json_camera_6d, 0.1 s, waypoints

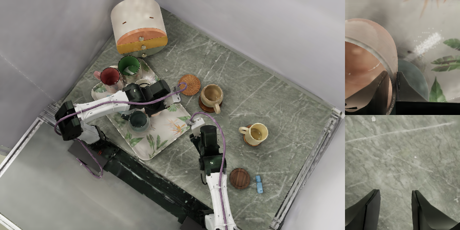R 133 109 1276, -8 -34 93, 88 -47 -9, 27. L -68 -20 1346, 39 15 91, 29 91 -28, 6. Camera 1439, 0 -26 -96
{"right": {"position": [0.133, 0.109, 1.276], "rotation": [-0.468, -0.815, -0.342, 0.880, -0.466, -0.094], "gripper": 0.027}, "left": {"position": [-0.068, -0.020, 1.346], "rotation": [0.872, -0.375, -0.315, 0.291, 0.914, -0.281], "gripper": 0.006}}

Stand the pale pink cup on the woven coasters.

{"right": {"position": [0.132, 0.101, 1.269], "rotation": [-0.461, -0.797, -0.392, 0.884, -0.454, -0.116], "gripper": 0.027}, "left": {"position": [-0.062, -0.031, 1.324], "rotation": [0.848, -0.370, -0.380, 0.288, 0.922, -0.258], "gripper": 0.000}}
